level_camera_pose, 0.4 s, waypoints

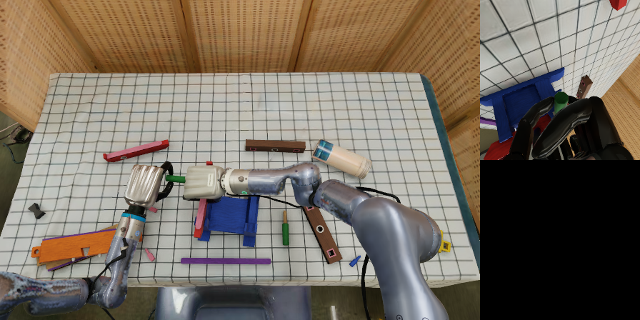R -101 735 183, -6 91 -42, -99 0 14, 16, tips -20 101 104, -40 118 133, -40 85 90, -52 87 72, -66 87 59. L -196 744 245, 66 69 30, 6 -45 89, 17, tips 14 98 105, 39 116 135, 33 85 81, 45 87 64, 61 89 53. Camera 850, -1 93 38, 100 1 0
R475684296494591458401500514016t500500500i500500500m500500500r500500500l500500500 L451686311566569530506455589017t500500500i500500500m500500500r500500500l500500500

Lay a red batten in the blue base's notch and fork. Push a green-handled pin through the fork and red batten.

R475684296494590458401500514000t500500501 L452686311566569530507455589000i500499500
